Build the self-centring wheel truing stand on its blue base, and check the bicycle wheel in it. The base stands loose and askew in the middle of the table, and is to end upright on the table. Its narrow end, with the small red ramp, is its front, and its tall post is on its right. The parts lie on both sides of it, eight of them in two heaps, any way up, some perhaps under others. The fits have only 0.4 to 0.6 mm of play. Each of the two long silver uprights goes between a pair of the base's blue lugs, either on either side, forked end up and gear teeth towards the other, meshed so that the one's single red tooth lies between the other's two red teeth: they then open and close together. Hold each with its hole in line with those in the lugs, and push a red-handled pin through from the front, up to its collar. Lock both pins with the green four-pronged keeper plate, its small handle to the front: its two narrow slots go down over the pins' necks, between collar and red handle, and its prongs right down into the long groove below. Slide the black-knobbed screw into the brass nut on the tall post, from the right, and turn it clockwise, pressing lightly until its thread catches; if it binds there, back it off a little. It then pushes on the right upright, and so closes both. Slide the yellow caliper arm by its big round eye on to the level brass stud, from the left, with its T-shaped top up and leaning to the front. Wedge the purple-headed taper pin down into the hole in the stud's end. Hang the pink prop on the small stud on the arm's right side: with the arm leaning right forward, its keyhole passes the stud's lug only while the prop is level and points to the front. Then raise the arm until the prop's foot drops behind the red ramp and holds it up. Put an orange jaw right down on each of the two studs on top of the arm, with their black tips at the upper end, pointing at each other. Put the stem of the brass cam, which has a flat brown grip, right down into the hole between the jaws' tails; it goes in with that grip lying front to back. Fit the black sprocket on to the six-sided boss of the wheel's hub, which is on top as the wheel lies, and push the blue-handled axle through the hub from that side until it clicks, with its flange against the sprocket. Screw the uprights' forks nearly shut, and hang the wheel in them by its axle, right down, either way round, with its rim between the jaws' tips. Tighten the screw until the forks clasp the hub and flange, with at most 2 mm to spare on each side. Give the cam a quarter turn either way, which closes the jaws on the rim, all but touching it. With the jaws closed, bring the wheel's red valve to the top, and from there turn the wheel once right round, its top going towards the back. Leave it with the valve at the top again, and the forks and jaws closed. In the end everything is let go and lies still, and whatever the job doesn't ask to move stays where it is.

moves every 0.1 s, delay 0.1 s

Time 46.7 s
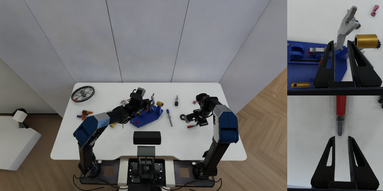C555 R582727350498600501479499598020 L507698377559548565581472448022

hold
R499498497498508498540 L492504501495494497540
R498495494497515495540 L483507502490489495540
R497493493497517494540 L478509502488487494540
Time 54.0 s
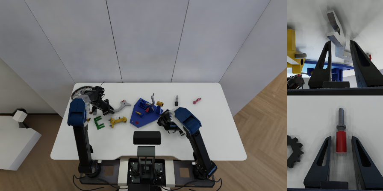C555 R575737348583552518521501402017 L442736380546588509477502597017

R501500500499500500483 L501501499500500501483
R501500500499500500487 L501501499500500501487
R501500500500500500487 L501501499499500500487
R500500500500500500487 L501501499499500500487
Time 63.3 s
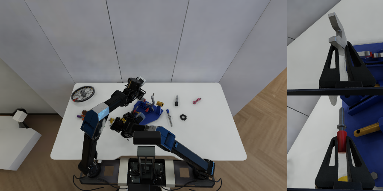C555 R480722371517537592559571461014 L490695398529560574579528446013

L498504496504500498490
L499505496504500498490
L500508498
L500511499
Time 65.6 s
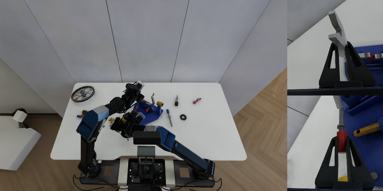C555 R480722371517537592559571461014 L489698397532553578580528447013

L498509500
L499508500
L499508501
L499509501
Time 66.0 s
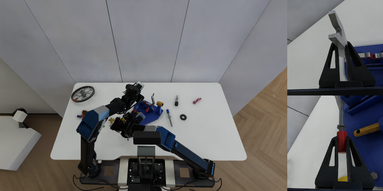C555 R480722371517537592559571461014 L489700397533553578580528447013

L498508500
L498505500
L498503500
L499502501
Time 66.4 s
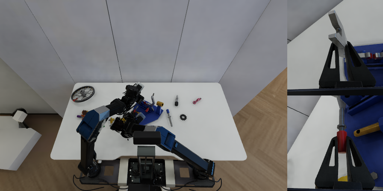C555 R480722371517537592559571461014 L489701397533553578580528448013

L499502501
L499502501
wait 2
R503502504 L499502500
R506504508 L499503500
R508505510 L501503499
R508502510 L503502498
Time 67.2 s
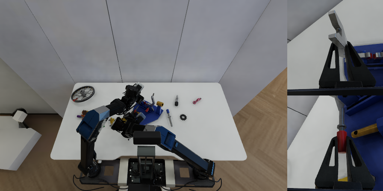C555 R482724373517537591560570461014 L489701397533553578580528447013

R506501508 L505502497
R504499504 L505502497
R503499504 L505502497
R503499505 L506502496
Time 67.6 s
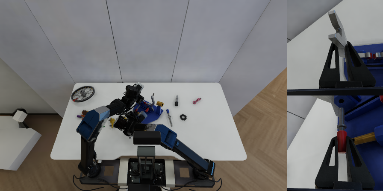C555 R483725374517537591559570461014 L489702397532553579581528448013

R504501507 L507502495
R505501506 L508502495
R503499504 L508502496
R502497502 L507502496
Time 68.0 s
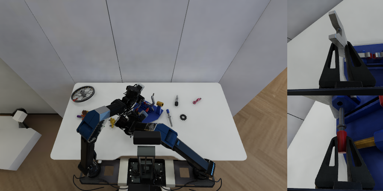C555 R485726376518537591559570461014 L489701396531553579581529449013

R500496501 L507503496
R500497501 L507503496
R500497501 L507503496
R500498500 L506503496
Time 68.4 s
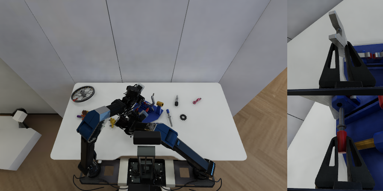C555 R485726376518537591559570461014 L489701396531553579581529449013

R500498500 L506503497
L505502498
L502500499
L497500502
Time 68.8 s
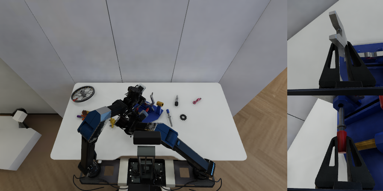C555 R485725377517536592559571461014 L492702395533553578580528448013

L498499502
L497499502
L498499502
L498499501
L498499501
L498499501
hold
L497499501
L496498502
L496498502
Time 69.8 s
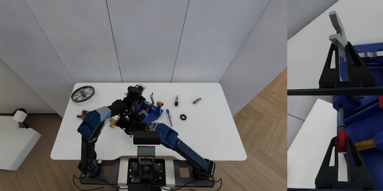C555 R485725377517536592559571461014 L491702395533553578580527447013

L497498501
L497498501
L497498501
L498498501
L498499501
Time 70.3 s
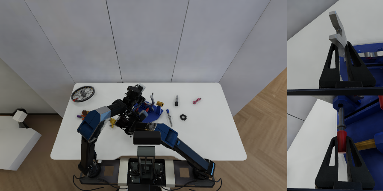C555 R485725377517536592559571461014 L491702395533553578580527447013

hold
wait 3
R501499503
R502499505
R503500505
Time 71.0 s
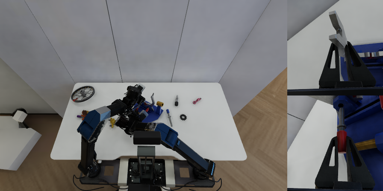C555 R485725377517536592559571461014 L491702396533553578580527447013

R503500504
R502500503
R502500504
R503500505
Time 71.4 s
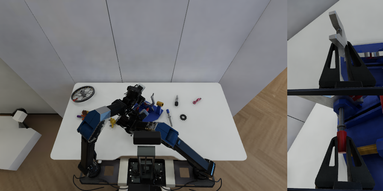C555 R486725378517536592559571461014 L491702396533553578580527447013

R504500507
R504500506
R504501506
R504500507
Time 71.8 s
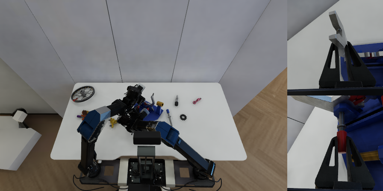C555 R487725380517536592559571461014 L491702396533553578580527447013

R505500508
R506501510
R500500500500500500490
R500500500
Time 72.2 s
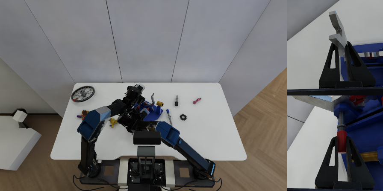C555 R487725380516536592560570462014 L491702396533553578580527447013

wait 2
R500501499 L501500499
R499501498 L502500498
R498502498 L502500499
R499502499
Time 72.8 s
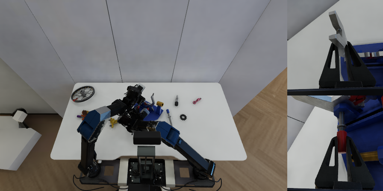C555 R487725380516537592560570461014 L491702396532553578581528448013

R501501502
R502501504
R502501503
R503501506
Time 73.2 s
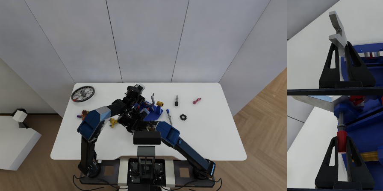C555 R487725380516536592560570462014 L491702396532553578581528448013

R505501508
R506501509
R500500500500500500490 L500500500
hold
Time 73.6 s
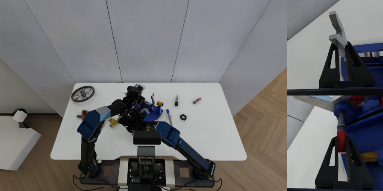C555 R487725380515536592561570462014 L491702396532553578581528448013

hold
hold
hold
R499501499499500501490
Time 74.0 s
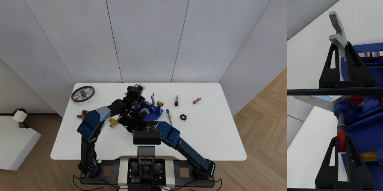C555 R487725380515537592561569462014 L491702396532553578581528448013

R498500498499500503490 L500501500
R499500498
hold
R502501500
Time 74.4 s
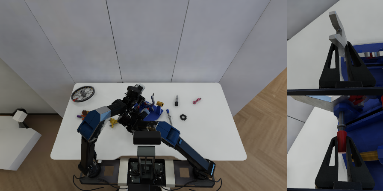C555 R487725380515537592559571462014 L491702396532553578581528448013

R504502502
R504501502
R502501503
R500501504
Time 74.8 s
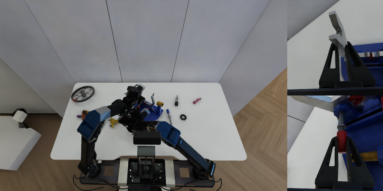C555 R487725380514537592559571462014 L491702396532553578581528448013

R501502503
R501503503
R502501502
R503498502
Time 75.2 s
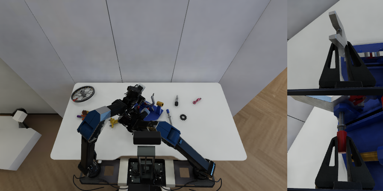C555 R487725380515537592559571462014 L491702396532553578581528448013

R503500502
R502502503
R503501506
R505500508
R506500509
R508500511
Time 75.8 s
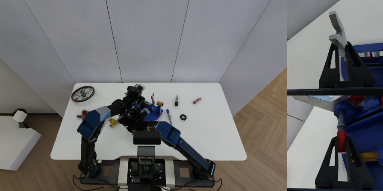C555 R487725380514537592560570462014 L491702396532553578581528448013

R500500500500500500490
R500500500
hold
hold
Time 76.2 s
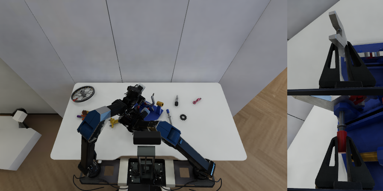C555 R487725380513538592560570462014 L491702396532553578581528448013

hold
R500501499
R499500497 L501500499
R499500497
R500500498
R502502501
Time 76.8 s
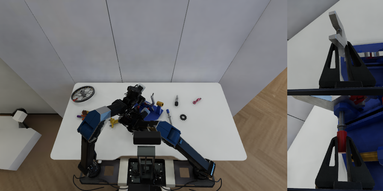C555 R487725380514538592560571462014 L491702396532553578580528448013

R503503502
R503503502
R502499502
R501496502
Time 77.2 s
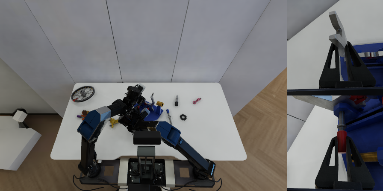C555 R487726380513537592560571463014 L491702396532553578580528448013

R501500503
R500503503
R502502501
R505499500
